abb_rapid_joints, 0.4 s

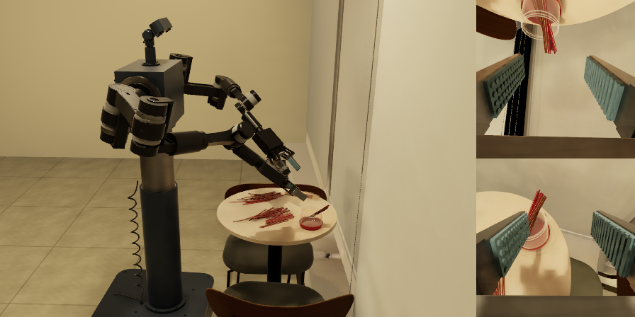R joints -15 36 -108 40 43 52, 578 -179 178, 71 28 -64, 37 -93 0, 59. L joints 13 57 -98 140 -42 -51, 551 14 195, 66 -47 -59, 57 82 -1, 58. Camera 521 -1775 891, -10 93 -34, 99 11 0
T_ROB_R: MoveAbsJ [-15.1,35.9,-107.5,40.1,42.8,51.9], vmax, fine, tool0;
T_ROB_R: g_MoveTo 58.6;
T_ROB_L: MoveAbsJ [13.0,57.4,-98.3,140.2,-42.0,-50.6], vmax, fine, tool0;
T_ROB_L: g_MoveTo 58.0;

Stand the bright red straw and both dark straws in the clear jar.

Stop;
